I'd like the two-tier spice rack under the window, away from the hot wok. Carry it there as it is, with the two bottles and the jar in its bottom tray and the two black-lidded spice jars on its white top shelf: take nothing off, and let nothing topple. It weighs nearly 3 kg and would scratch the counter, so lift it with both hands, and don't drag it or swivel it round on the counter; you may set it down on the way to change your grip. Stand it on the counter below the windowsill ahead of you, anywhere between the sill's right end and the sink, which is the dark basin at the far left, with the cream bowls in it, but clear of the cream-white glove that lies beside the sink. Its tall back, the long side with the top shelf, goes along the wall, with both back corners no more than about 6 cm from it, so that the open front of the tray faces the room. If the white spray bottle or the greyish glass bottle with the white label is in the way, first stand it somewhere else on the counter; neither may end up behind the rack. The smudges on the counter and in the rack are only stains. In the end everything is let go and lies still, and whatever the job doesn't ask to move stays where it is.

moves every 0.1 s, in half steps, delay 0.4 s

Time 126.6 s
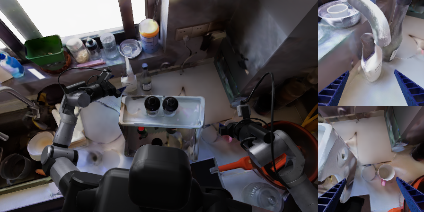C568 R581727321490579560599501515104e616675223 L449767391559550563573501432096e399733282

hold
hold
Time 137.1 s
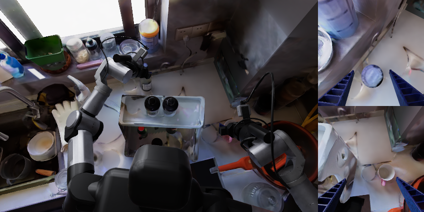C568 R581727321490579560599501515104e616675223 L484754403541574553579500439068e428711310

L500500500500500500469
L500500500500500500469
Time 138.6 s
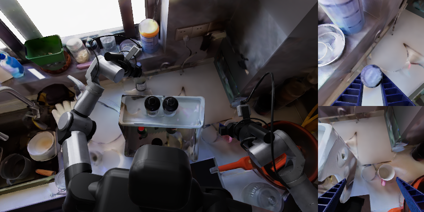C568 R581727321490579560599501515104e616675223 L474747399540575552580500439031e418710308

L407494453
L412494446502498500490
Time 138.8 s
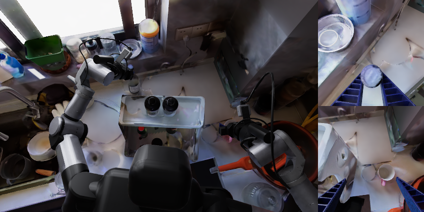C568 R581727321490579560599501515104e616675223 L464747395540575552580499439031e410712304

L413494442502494500490
L418494435502494500490
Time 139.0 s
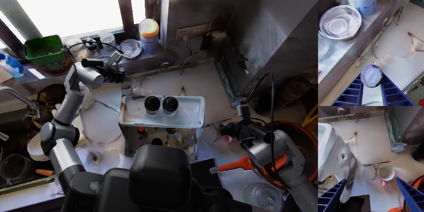C568 R581727321490579560599501515104e616675223 L454747390541575552579499439031e402713299

L421494430502494500490
L426494425502494500490
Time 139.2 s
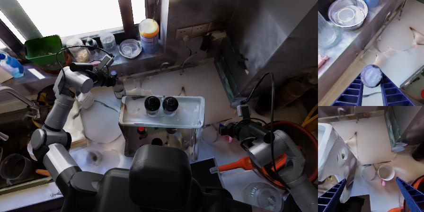C568 R581727321490579560599501515104e616675223 L444746385540575552580499440031e395713293

L430494421502492500490
L433494418504490499490
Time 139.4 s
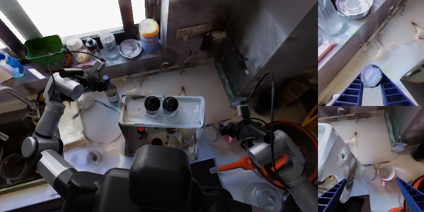C568 R581727321490579560599501515104e616675223 L435747378539575553581499441031e388713285

L433496418502490500490
L443500427502492500490
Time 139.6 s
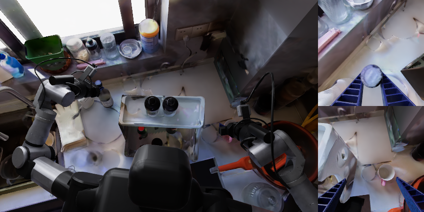C568 R581727321490579560599501515104e616675223 L427747370538575554582499443031e382713276

L450502433502492500490
L471518460
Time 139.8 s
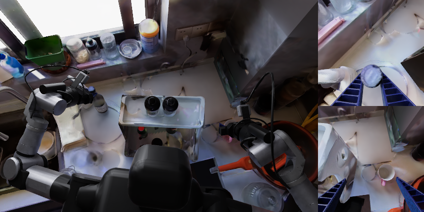C568 R581727321490579560599501515104e616675223 L420746362536575555584499446031e377712266

L489534486
L500530500
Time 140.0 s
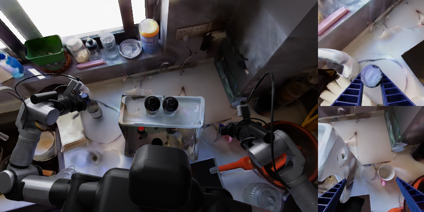C568 R581727321490579560599501515104e616675223 L413747354534575557586500449031e375713256

L504522499
L503506504
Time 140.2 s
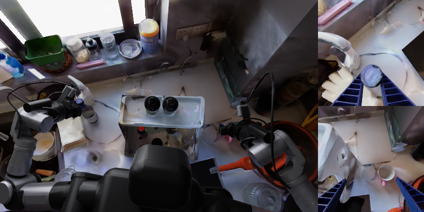C568 R581727321490579560599501515104e616675223 L409748348533575557587500451031e375715249

hold
hold
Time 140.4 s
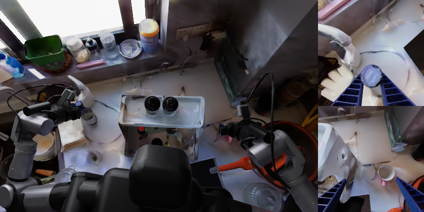C568 R581727321490579560599501515104e616675223 L408751346533575558587500451031e376717247

hold
hold
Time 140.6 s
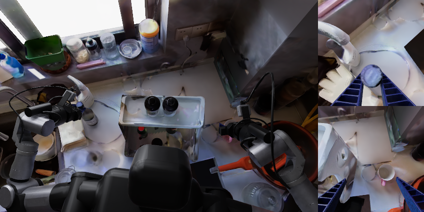C568 R581727321490579560599501515104e616675223 L408753346533575558587500451031e376718246

R493502497499502508500 L502498502502500498539
R485502494501504518500 L500498502502500498539
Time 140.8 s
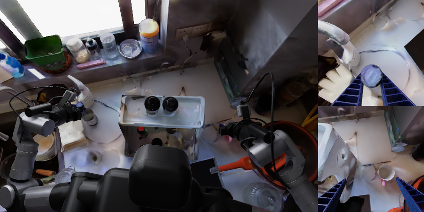C568 R581727321490579560599501515104e616675223 L408753346533575558587500451031e376718246

R476504490501506530494 L497484496500500500533
R472504489502506538494 L495472493498500500513
R469504487501508542492 L492448489
R467506487501510544495 L493432485
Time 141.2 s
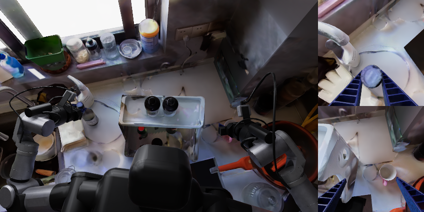C568 R580727320487579560599505514104e616676222 L408753347533574558587500451046e376718246

R467504487501510544493 L503422483495496505500
R467504487501510544495 L515420481487492506500
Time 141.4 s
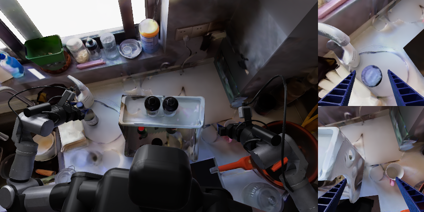C568 R577727319479576561598517513100e616679219 L408751346534574558587499451069e376718246

R468504489501510544493 L539422481479486510500
R467506487501508544500 L554430483474482513500
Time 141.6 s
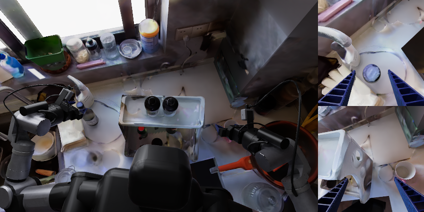C568 R574728318469572562594532510096e615682215 L407745345534574558587499451069e375715247

R469504487502508546494 L564442481470482515500
R469504487502510546500 L564450481468480516500
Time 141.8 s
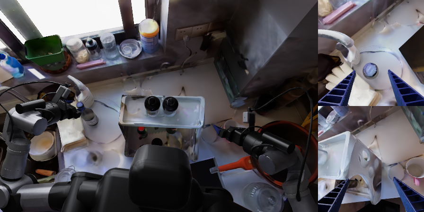C568 R570728316460566564588547507092e614687211 L408737343531577556589498454069e373709250

R469504487502510546494 L570458480468478516500
R465504488502508546495 L573466477470476513500
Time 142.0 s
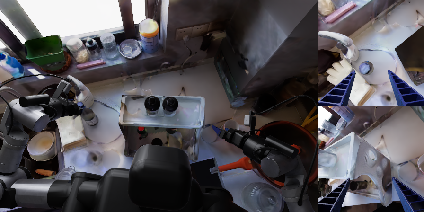C568 R567728315452558566580560504088e613691207 L413729341525582551592497460069e372697255

R465504488502508546493 L579482474473476511500
R467504487501508544495 L587494475475480508500
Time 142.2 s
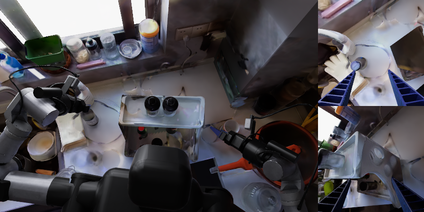C568 R564729314445549568568573503084e611697204 L420723339519588543594497467069e374679261

R467504487501510544493 L589504473479484506494
R465502488502510546495 L589508475483484505494
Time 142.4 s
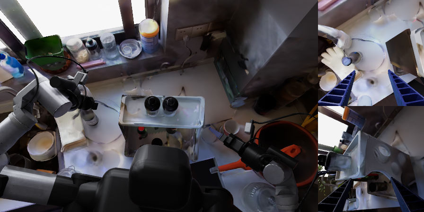C568 R560729312440539570555583501081e608703200 L429718337512593534597497474069e384656264

R465502488501508542494 L575510477487486504495
R470502489502506538500 L564508483488490502500
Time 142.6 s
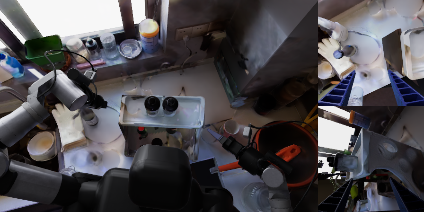C568 R557729311437528572541591500076e604710197 L438717333506597525599498483069e396642266

R478502492501504528500 L543506489492494501500
R485502494499502518500 L527504493494496501500
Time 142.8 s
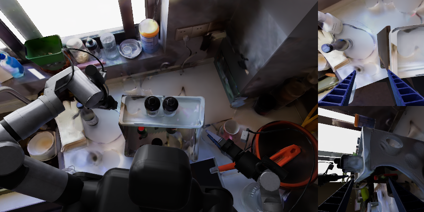C568 R554730310436518575526597500072e598717194 L447717330503598518599499489066e406636270

R491500497501502508500 L513502496
hold
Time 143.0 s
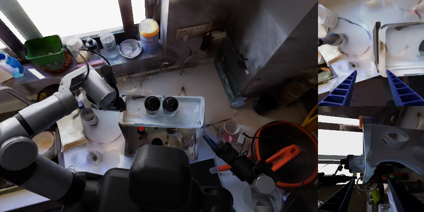C568 R551730308436508577512599500069e593722192 L455718328501599514600499494063e413633273

hold
hold
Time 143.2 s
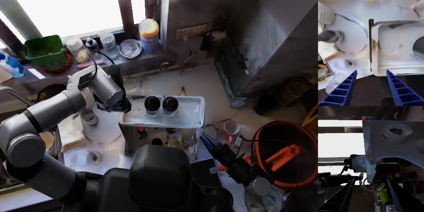C568 R549730308437502577503600500068e589725190 L459718327501599512600499496063e417632275

hold
R487500518500500500495 L500518502
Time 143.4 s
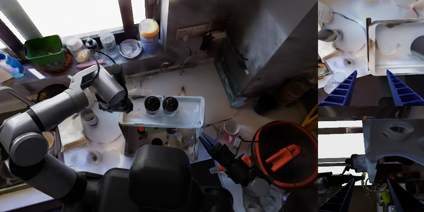C568 R548730307437500578500600500068e587726190 L460719327501599511600499497063e418632275

R472502535500500500495 L501534504
R459496546500498500494 L499548504500500502493
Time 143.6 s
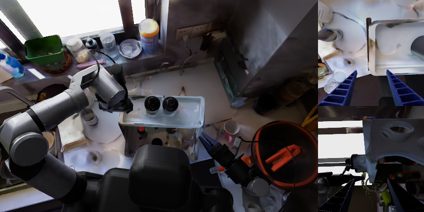C568 R548730307437500578500600500068e587727190 L460719327501599511600499497063e418632276

R456496550 L499554504500500502493
R459496544 L498548502498502500494
R465498534 L498536500
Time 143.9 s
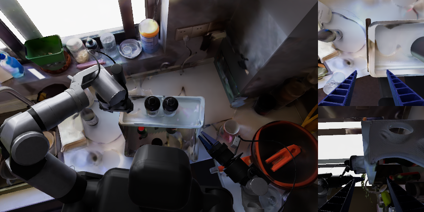C568 R547731310438500578500600500065e589727192 L460720327501599511600499497063e419632276

R481498518 L498520500
R493498505 L498508498
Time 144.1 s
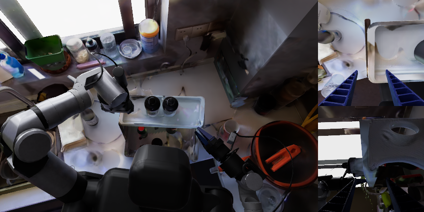C568 R543731315438501578500600499062e592728196 L461725328501599512600499497058e419633278

L496502499
L496502499
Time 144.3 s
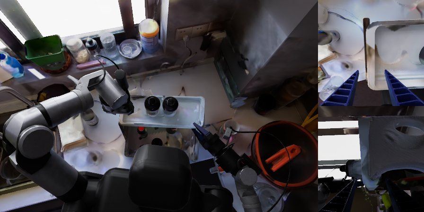C568 R539731319438501578500600499061e595729200 L461729329501599511600499496055e420634280

hold
hold
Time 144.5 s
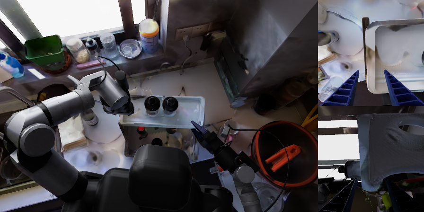C568 R538731320437501578500600500061e596730202 L461731329501599511600499496054e420634280

hold
hold
hold
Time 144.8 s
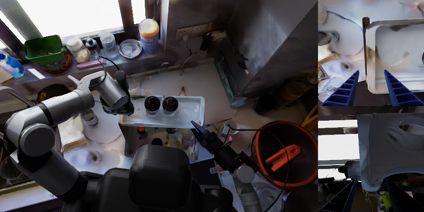C568 R538731320437500578500600500061e596730202 L461731329501599511600499496054e420634280

hold
R500500500500502500460 L500500502500500500460
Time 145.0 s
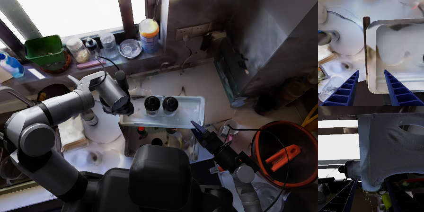C568 R537731321437500578500600500061e596730203 L461731328501599510600500496054e420634280

R500500500500502500460 L500500502500500500460
R500500498500500502460 L500500500500500500460
R500498500500500502472 L500500500500500500479
R500498500500500500474 L500500500500500502485
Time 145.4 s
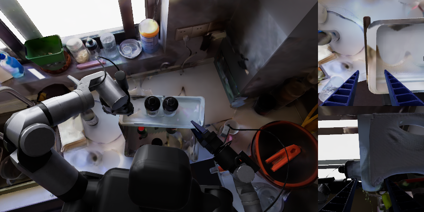C568 R538731321437500578501600500054e596730203 L460731328501599510600500496047e420634280

R500498500500500500474 L500500500500500502485
R500498500502500500474 L500500500500500500485
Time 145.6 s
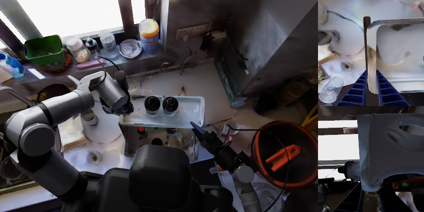C568 R537731321438501578501600500028e596730202 L461731328501599510600499496018e420634280

hold
hold
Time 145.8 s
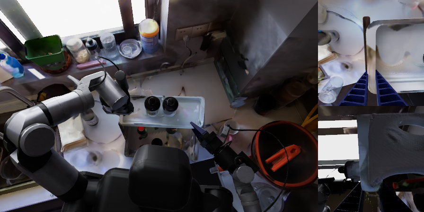C568 R537731321437500578500600500027e595730202 L461731328501599510600499496016e420634280

hold
hold
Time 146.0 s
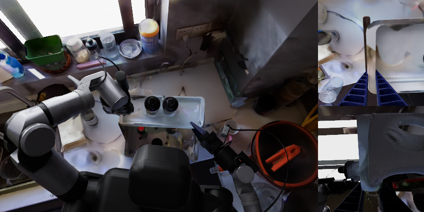C568 R537731321437500578500600500027e596730202 L461731328501599510600500496016e420634280

R500492500 L500494500
R500486502 L500486500
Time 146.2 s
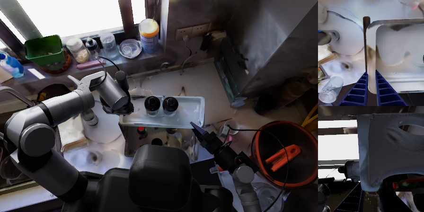C568 R537731321437500578500600500027e595730202 L461731328501599510600500496016e420634280

R500472502 L500474500
R502460502 L501460504
R505456503 L503458508
R505460503 L503462508
R503474504 L503476506
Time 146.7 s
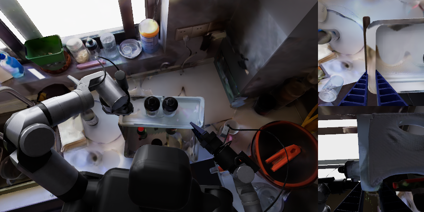C568 R537730320437501577500600499027e596729203 L460731328501600509600500497016e420634280

R503486504 L501486506
R503492504 L501492506
